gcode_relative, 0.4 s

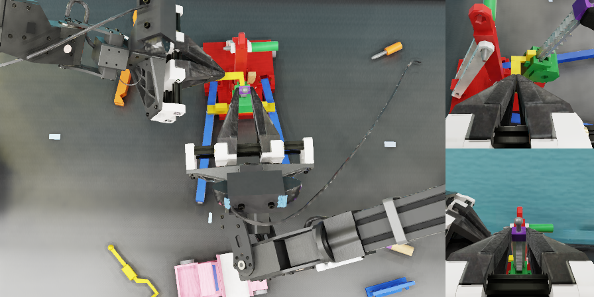R 87 -23 188, 99 8 11, 8 -100 1, 13. L 144 15 130, 6 -87 -49, -100 -7 0, 0. Camera -149 -10 780, 27 2 -96, 3 -100 -1

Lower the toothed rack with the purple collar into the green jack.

T1 G91 G1 X3.9 Y-0.4 Z-10.3 A0.0 B0.0 C0.0 S0.0
